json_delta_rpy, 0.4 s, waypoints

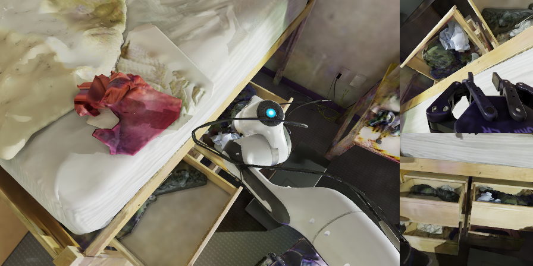R 680 -208 -47, 36 -12 -92, 37 93 2, 39. Camera 392 156 737, 40 -28 -88, -57 -82 0

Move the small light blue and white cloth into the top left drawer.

{"arm": {"position": {"x": 24.0, "y": -55.8, "z": -162.1}, "rotation": {"roll": 4.1, "pitch": 6.1, "yaw": -10.7}}}
